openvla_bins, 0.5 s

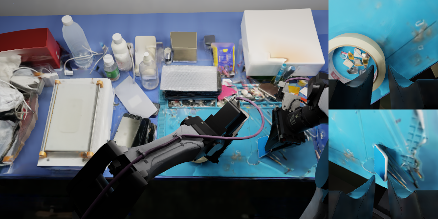R 305 105 868, -44 39 81, 90 21 38, 18. L 136 118 870, 32 13 94, 74 59 -33, 21. Camera 867, -5 -45 -89

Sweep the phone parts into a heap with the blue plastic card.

138 112 101 145 141 124 171 126 112 95 136 135 124 181
